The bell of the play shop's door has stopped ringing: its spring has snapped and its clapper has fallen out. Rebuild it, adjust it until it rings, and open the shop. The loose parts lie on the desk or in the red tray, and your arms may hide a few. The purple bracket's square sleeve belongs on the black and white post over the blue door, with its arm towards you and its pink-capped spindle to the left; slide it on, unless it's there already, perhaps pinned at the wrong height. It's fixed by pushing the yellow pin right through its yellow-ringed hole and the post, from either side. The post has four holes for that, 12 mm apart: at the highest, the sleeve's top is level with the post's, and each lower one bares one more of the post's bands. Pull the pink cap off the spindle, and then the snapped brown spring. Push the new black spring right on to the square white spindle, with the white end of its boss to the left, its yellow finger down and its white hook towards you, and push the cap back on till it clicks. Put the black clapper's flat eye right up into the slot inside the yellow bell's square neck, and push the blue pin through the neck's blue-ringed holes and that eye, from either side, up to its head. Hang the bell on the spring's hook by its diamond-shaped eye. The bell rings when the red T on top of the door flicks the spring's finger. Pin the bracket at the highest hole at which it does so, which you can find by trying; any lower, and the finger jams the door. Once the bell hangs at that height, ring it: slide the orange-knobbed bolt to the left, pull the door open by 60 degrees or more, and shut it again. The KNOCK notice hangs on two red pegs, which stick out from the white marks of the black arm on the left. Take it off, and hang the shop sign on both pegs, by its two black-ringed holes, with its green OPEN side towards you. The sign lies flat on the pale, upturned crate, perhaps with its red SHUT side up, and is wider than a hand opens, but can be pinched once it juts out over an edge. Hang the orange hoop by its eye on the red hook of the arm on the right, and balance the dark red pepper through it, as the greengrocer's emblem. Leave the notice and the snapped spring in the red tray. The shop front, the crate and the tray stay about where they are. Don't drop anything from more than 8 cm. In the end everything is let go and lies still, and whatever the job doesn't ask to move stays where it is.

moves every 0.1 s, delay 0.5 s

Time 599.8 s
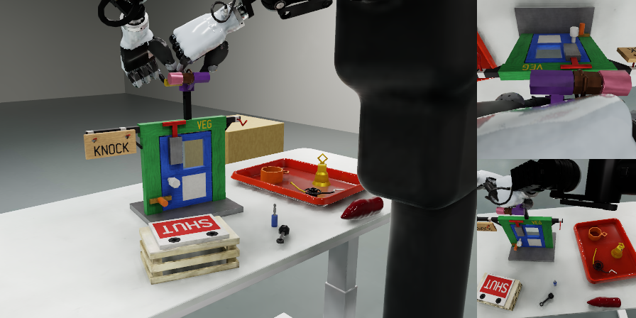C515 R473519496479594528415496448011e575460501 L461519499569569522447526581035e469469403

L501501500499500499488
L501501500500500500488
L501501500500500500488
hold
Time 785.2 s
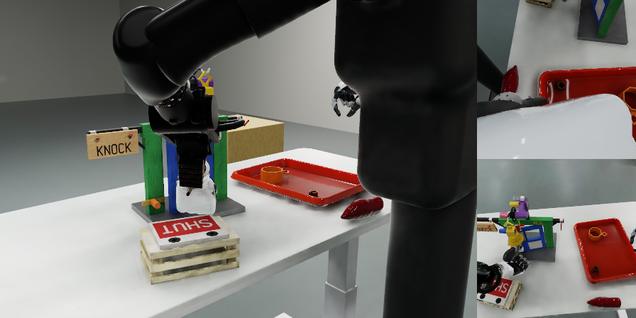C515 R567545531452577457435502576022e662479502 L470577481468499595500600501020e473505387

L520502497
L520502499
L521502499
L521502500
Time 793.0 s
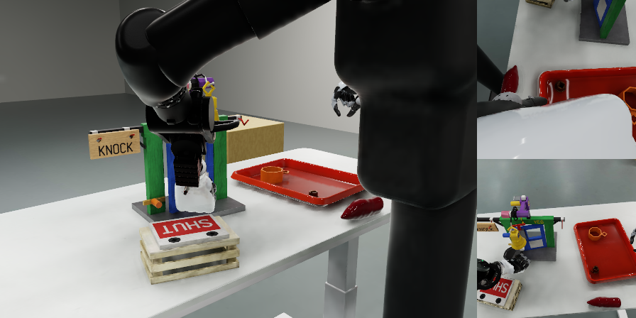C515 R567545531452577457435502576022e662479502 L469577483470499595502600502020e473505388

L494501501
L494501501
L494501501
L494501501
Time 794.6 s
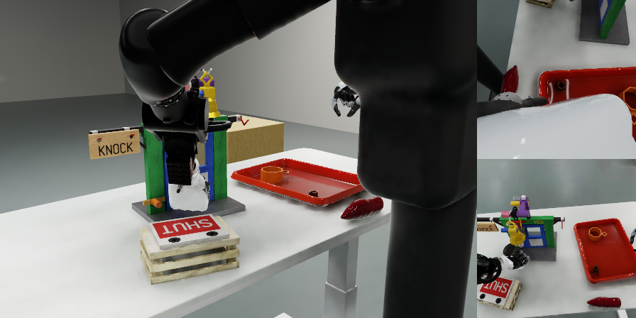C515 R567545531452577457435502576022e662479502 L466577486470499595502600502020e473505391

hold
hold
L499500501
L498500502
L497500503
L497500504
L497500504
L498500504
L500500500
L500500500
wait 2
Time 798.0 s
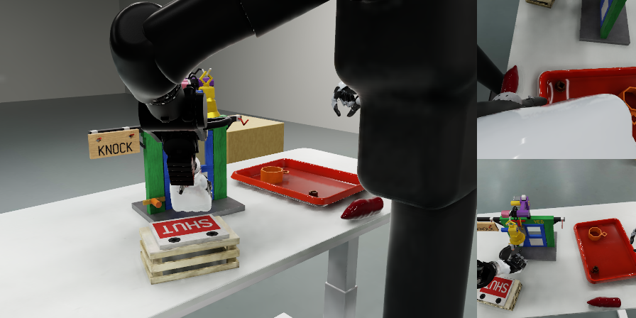C515 R567545531452577457435502576023e662479502 L467576479467503594511599501037e472502384

L449474481502494508511
L452477494501492507507
L467484502501495505505
L477490504500497504500
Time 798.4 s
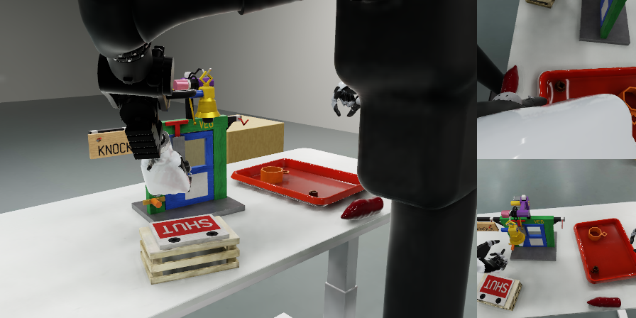C515 R567545531452577457435502576023e662479502 L455562465470506595515599498054e468489372

L488496503
L496497502
hold
hold
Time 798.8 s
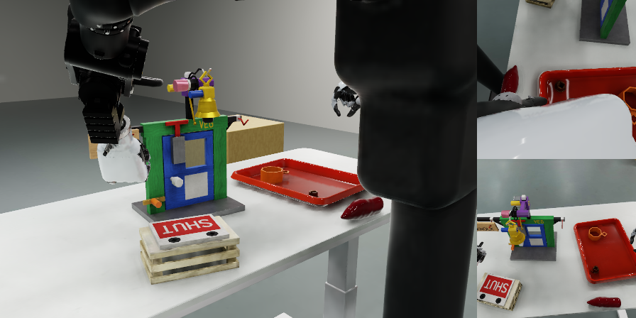C515 R567545531452577457435502576023e662479502 L437553459463501593505600500065e468482366

hold
L498500503
L497500506
L498499508
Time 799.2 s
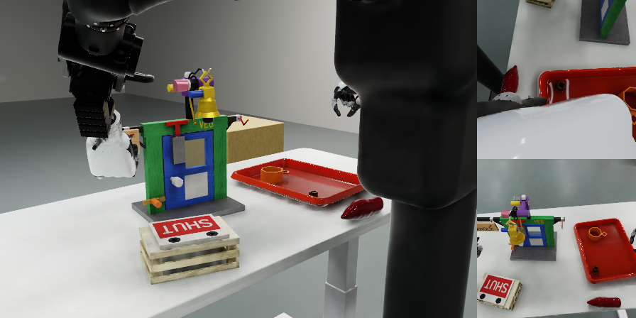C515 R567545531452577457435502576023e662479502 L433551459461501592502600500066e468482368

L498499507
L498500507
L498500506
L499500505
L498500505
L498500504
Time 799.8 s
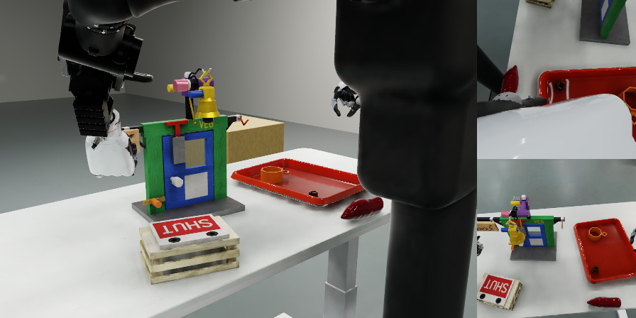C515 R567545531452577457435502576023e662479502 L432551461461501592502600500066e467483369

L499500504
L499500504
L499500503
L499500503
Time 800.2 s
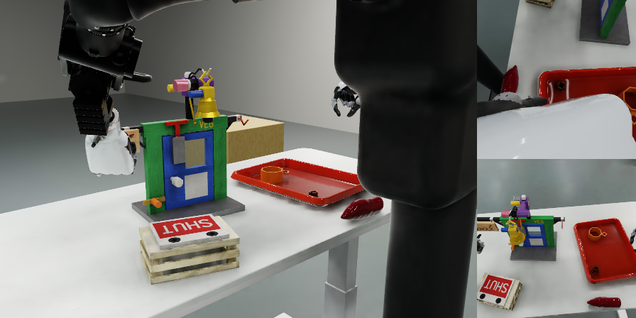C515 R567545531452577457435502576023e662479502 L431551463461501592502600500066e467483371

L499500503
L499500504
L498500504
L498500504
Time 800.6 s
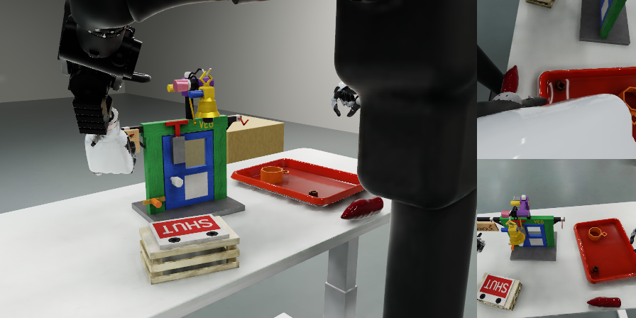C515 R567545531452577457435502576023e662479502 L431551465461501592502600500066e467484372

L499501503
L499501503
L500501502500500500460
L500500501500500500460
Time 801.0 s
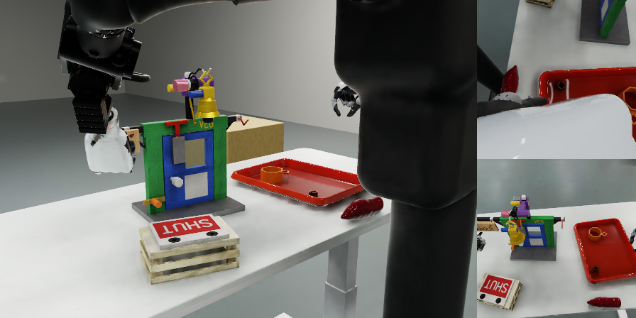C515 R567545531452577457435502576023e662479502 L430551466461501592502600500066e467484373

L500501500500500500460
L500500500500500500460
L500500500500500500460
L500500500500500500460
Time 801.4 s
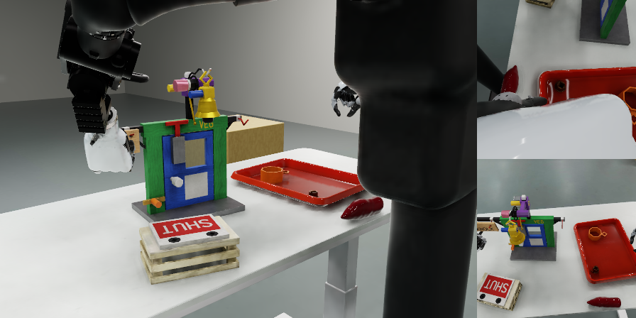C515 R567545531452577457435502576023e662479502 L429551467461500592502600500057e467485374

hold
hold
hold
hold
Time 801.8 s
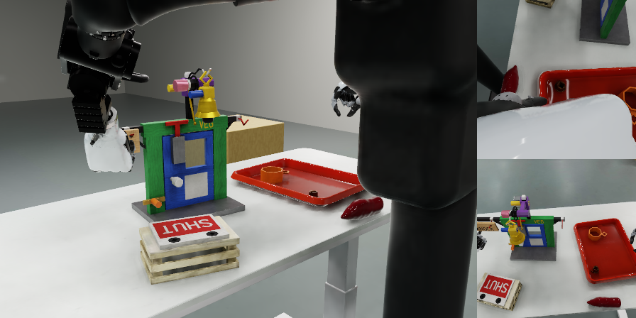C515 R567545531452577457435502576023e662480502 L429551467461500592502600500049e467485374

R495503497496501501500 L503499495
R489505494492502502500 L506497491
R475510488484503503506 L507497487
R464514483477503503506 L508497486
R452516477473504502515 L509497485
R446517475471504501514 L509498485
R442516472471503498519 L509499486500502501490
R442516472473503495514 L510501486500503503490
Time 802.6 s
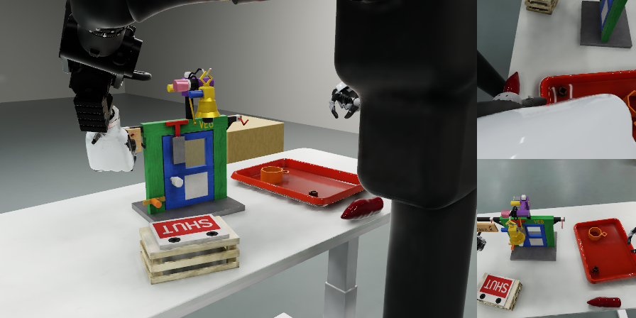C515 R565547530450572452437508577023e660484504 L431550465461500592502600500049e467484372

R441513469477504493519 L522509490499509506490
R443512468479504492515e437508508 L534515494498515509490
R451508471483503493512e445499506 L545518510500519510490
R460507479489504492506 L551518524503521511490
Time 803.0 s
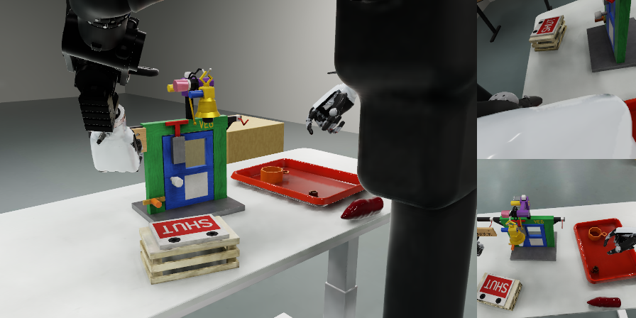C515 R547555521446548431442538572038e645500509 L435549460462500592502600500049e468481367

R471505484493503494500 L556515537508521512490
R480503487496501497500 L556511541511521514490
R490501495 L558511539512520514490
R497500498 L558512536513518513490
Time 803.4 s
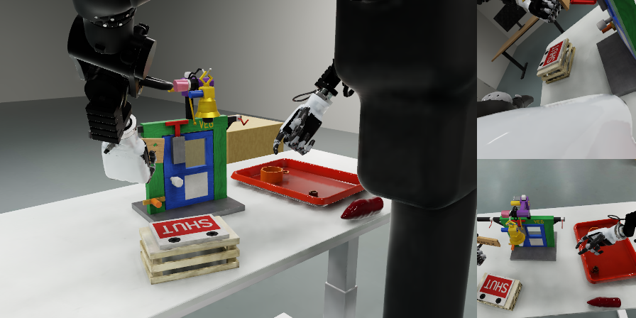C515 R526561509445529422452566558059e621508513 L445552458478498597490600500049e468481365

Re498487506 L559511534513515510490
Re498484508 L559510534513513507490
R500500504 L553504529512511506490
R500500502 L546499524511510506490e514525519
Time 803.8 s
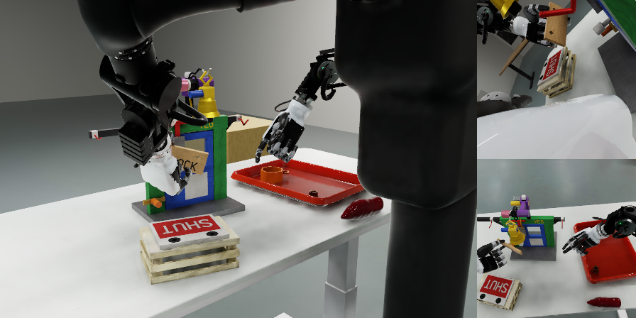C515 R516563503444525421459575553061e609506513 L465557472509486599471594516049e468490373

L533496516509508505490e511518512
Re497484506 L522498509506505503490
Re497484506 L511500504503502502490
R500498505 L504500502
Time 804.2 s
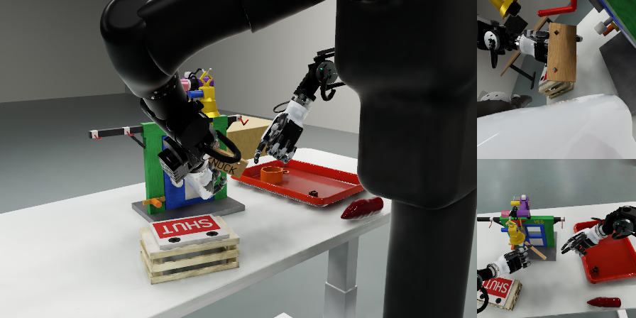C515 R515563502444525421460575552061e608503515 L486561486533472590462583540049e471502384

hold
hold
hold
hold
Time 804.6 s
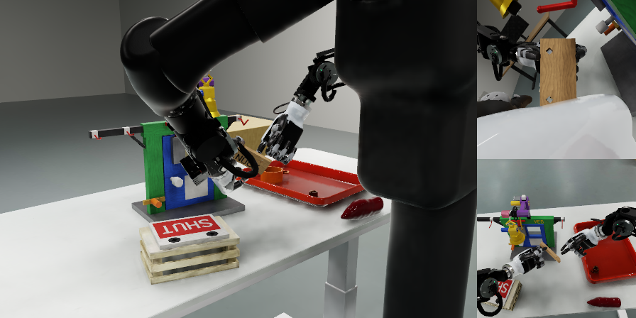C515 R515564501444525421460575552061e607501515 L497559492543465583461575553049e475508389

hold
hold
hold
hold
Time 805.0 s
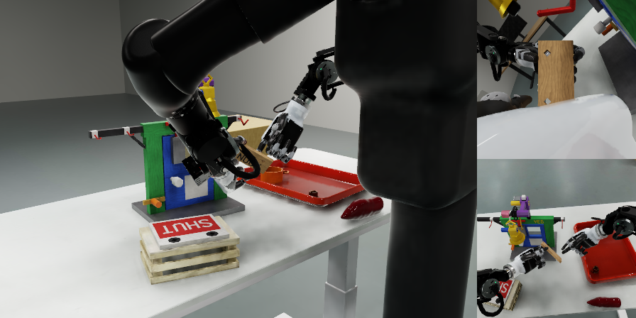C515 R515564502444525421460575552061e607500516 L498559492544464583461575553049e475508390

R496502495
R492504490501501500500
R490505485
R491506484e488493500
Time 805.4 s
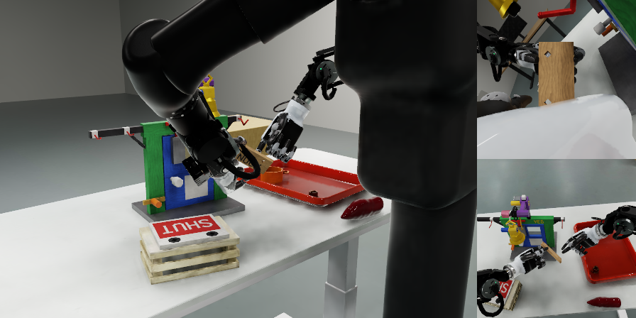C515 R515563502444525421460575552061e607500516 L498559492544464583461575553049e475508390

R492506486e487491500
R491503489
R494502493501499500460
R498501497500499500460
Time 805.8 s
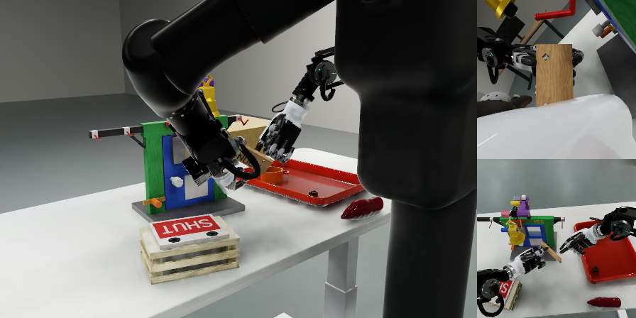C515 R513564501443526422460574554061e606500516 L498559492544464583461575553049e475508390

R500501501500500500460
R500501501500500500460
R500501500500500500460
hold
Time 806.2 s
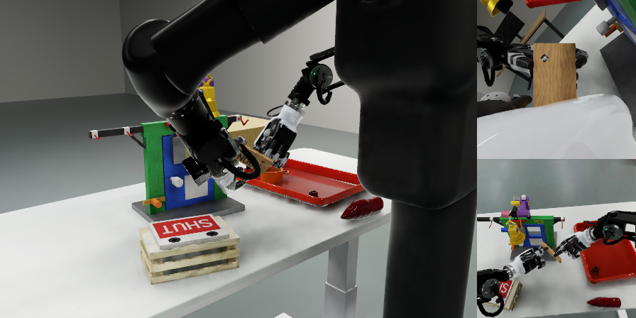C515 R510566496443526422460574554055e602498515 L498560492544464583461575553049e475508390

hold
hold
hold
L501500500500501499522
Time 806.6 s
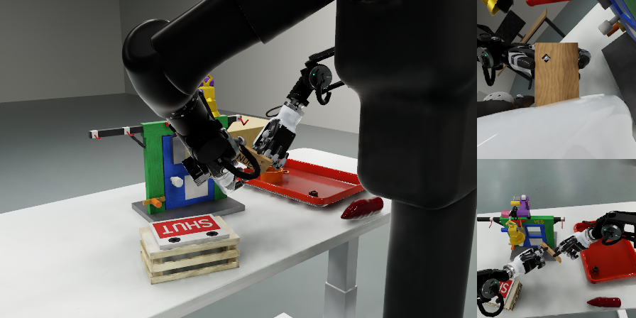C515 R510566495444526421460574553049e601498515 L498560492544464583460575553049e475508390

L501500500500501499522
L501499500500500500517
L499500500500499501505
hold
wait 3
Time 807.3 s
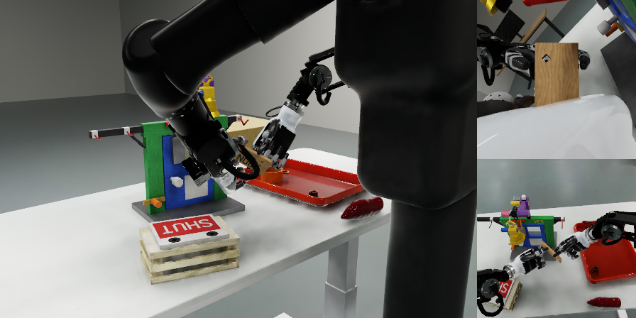C515 R510566496444526422460574554049e601498515 L498560492544464582462575553060e475508390

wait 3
L495504492
L491507484
L487510479498503504500
Re497491502 L485509478496506507500
Re496489503 L483504484494510515500
R499498503 L484499489493513523500
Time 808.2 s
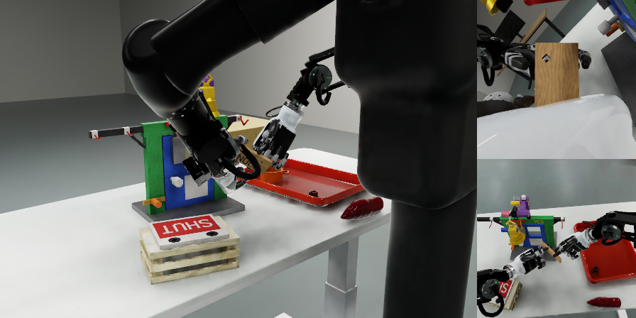C515 R510566495444526422460574553049e601498515 L498559492544464582461575554062e475508389

R505502509505499500490 L482494489494515527500
R511507515510498499490 L480495484494517528500
R521513530518495498490 L477497479492517528500
R529517540525492498490 L477497476491516527500
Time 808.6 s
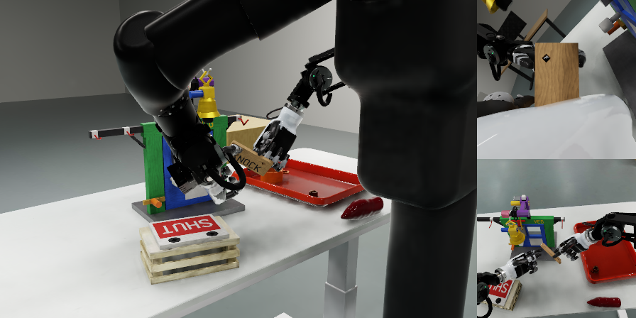C515 R510566495444525421460575553049e601497516 L494563484552471580459574553062e473505385

R536518549529492498490e514476509 L478498473491516527496
R539518550529491497490e515477507 L478499472490517527500
R542518552529490497490 L479502468488516526500
R543518551528490497490 L480503466488516525500
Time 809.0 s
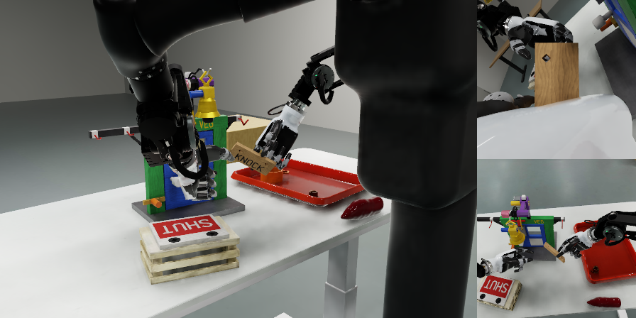C515 R513568499447535423459568560049e602494517 L488564477575504566446562557062e468493385

R545518548526490496490 L482506466489514522500
R545518546525490496490 L484508468490512518500
R540518538520491496490 L490508476492509512500
R536519529516492494490 L494506483494506508500
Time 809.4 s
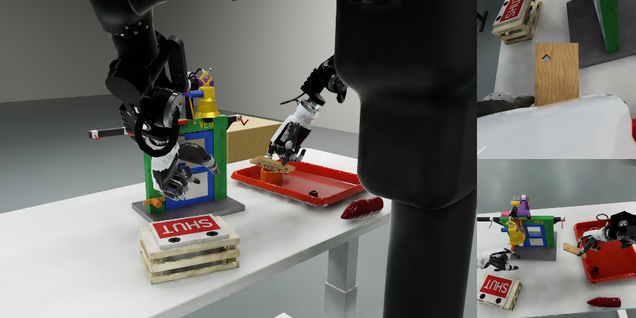C515 R527575519458567439451540577049e608488519 L481566465579544542440549563062e466480383

R525518519511495495490 L498502492497503504500
R517518510506498497490 L500499498
R510519503 Le500502496
R507520500 Le500503496
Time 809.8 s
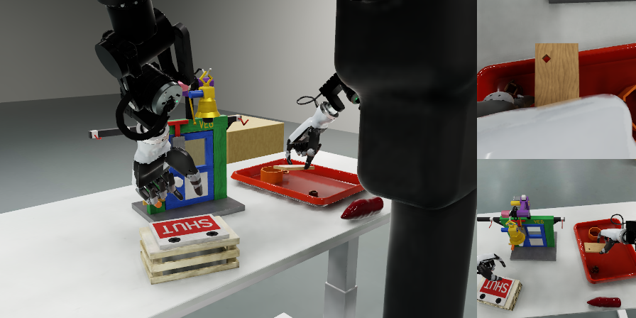C515 R542581539469588464439511579049e614486520 L475569451568571517439542567062e465473381

R504519499 L501502497
R504518498 L501501498
R503511498
R503505498
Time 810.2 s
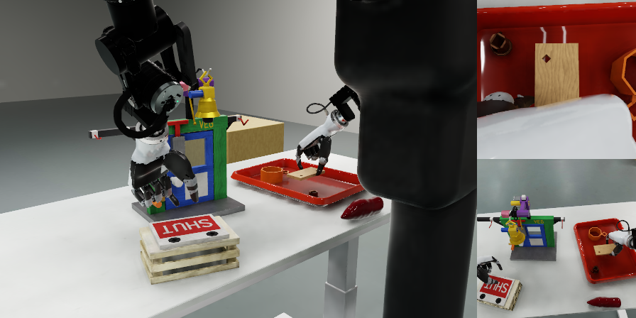C515 R550588547474594476435501576049e615488520 L474570448565575512440541568062e465472381

R502501500
R503501500
R503501499
hold
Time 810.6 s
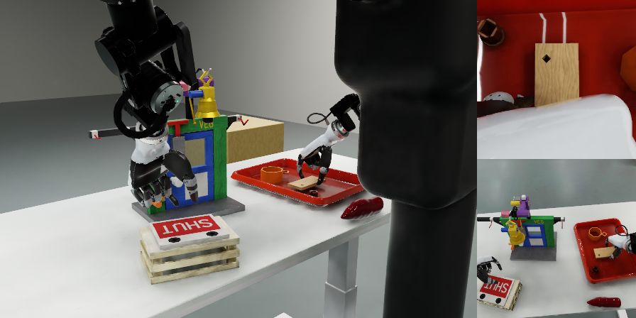C515 R551594547475594476435502576049e614493519 L474571448565575512439542568062e465472380

hold
hold
hold
R500500500500499500522
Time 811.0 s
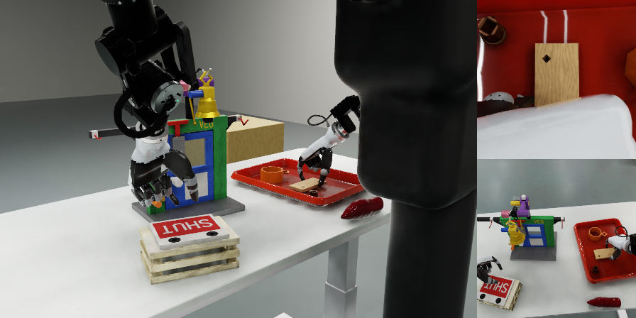C515 R551595547475594476435502576049e614493519 L474570448565575512439542568062e465472380

R500500500500499500522
R500500501500500500518
R500500501500500500505
hold
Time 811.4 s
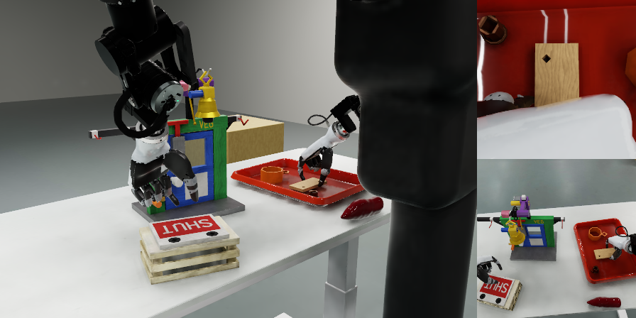C515 R551595547475594476435502576049e613493519 L474570448565575512439542568062e465472380

hold
hold
hold
hold
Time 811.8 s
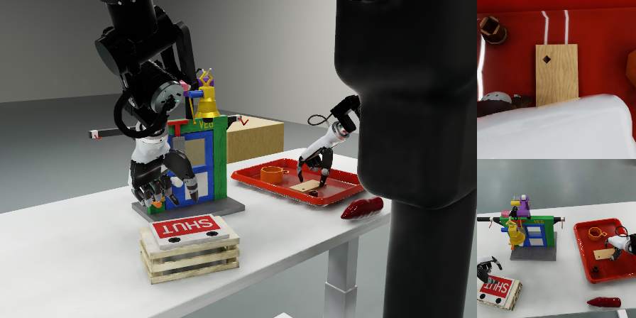C515 R551595546475594475434503575061e613493519 L474570448565575512439542568062e465473380

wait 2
L500506499
L500512499
L501512499
L502512499
L501513500
L502509495
L504504490
L505501489
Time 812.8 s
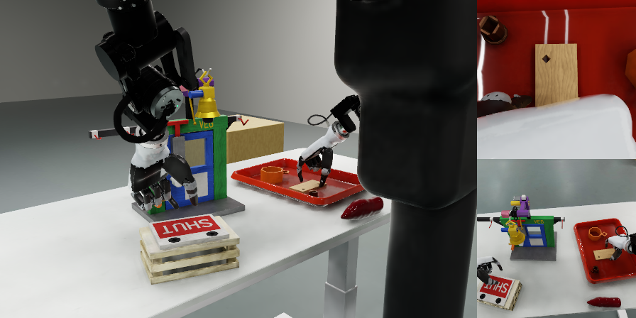C515 R551595547475594475434503575061e613493519 L474573448565575512439541568062e465474380

L504500489
L502500492
L502501493
L503501492
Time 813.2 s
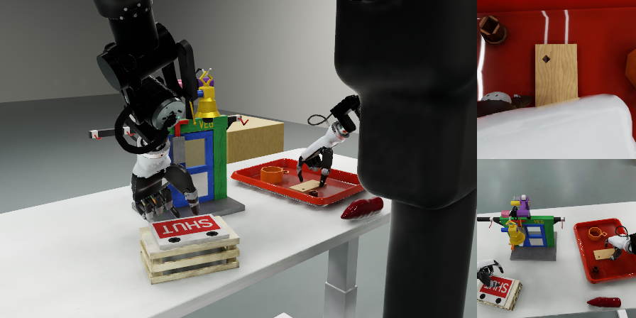C515 R551595547475594475434503575061e613493519 L474576446565575512440542568062e465476381

L503501491
L502500492
L502500493
L502501493
